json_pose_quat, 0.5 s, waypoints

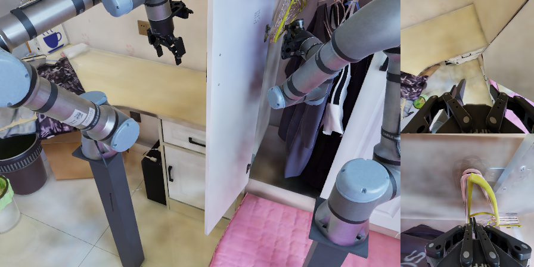R 556 -104 484, 80 60 2, -4 1 100, 5. L 204 229 446, 17 -5 -98, -31 -95 0, 88. Camera -686 -273 974, 70 30 -65, 40 -92 0
{"right": {"position": [0.556, -0.104, 0.484], "rotation": [0.330, 0.303, 0.630, 0.635], "gripper": 0.005}, "left": {"position": [0.204, 0.229, 0.446], "rotation": [0.012, 0.984, -0.156, 0.089], "gripper": 0.088}}

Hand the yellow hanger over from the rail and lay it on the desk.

{"right": {"position": [0.555, -0.113, 0.506], "rotation": [0.374, 0.257, 0.606, 0.653], "gripper": 0.000}, "left": {"position": [0.203, 0.228, 0.446], "rotation": [0.013, 0.984, -0.156, 0.089]}}
